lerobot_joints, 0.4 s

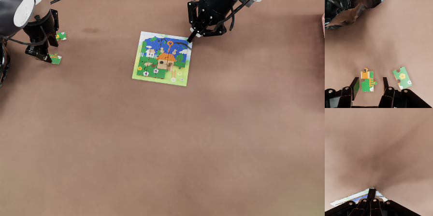R joints 12 47 19 -96 27 131 50, 501 -104 18, -35 44 -83, -69 -72 -10, 0. L joints -60 25 28 -131 -20 146 -92, 442 279 28, -7 5 -100, 97 -24 -8, 46. Camera -4 -24 866, 33 0 -94, 3 -100 1
{"right_j1.pos": 12.5, "right_j2.pos": 46.7, "right_j3.pos": 18.9, "right_j4.pos": -95.7, "right_j5.pos": 27.3, "right_j6.pos": 130.8, "right_j7.pos": 50.1, "right_grip.pos": 0, "left_j1.pos": -60.3, "left_j2.pos": 24.7, "left_j3.pos": 28.2, "left_j4.pos": -130.5, "left_j5.pos": -20.4, "left_j6.pos": 145.7, "left_j7.pos": -92.4, "left_grip.pos": 51}

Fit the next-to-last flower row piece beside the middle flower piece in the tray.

{"right_j1.pos": 12.5, "right_j2.pos": 46.7, "right_j3.pos": 18.9, "right_j4.pos": -95.7, "right_j5.pos": 27.3, "right_j6.pos": 130.8, "right_j7.pos": 50.1, "right_grip.pos": 1, "left_j1.pos": -60.0, "left_j2.pos": 23.3, "left_j3.pos": 27.4, "left_j4.pos": -132.7, "left_j5.pos": -22.2, "left_j6.pos": 147.9, "left_j7.pos": -92.4, "left_grip.pos": 51}
